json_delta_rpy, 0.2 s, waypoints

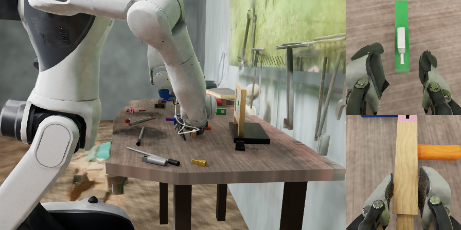R 405 -22 23, 10 86 -50, 99 -12 0, 28. L 520 283 39, 85 -15 -50, -17 -98 0, 38. Camera 214 -1083 336, 10 97 -24, 99 -11 0

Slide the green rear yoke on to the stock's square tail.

{"right": {"position": {"x": -0.1, "y": 0.7, "z": 0.3}, "rotation": {"roll": -0.2, "pitch": -0.5, "yaw": 0.1}, "grip": 0.00}, "left": {"position": {"x": -2.0, "y": 0.2, "z": -8.0}, "rotation": {"roll": 0.1, "pitch": 0.8, "yaw": 0.1}, "grip": 0.27}}
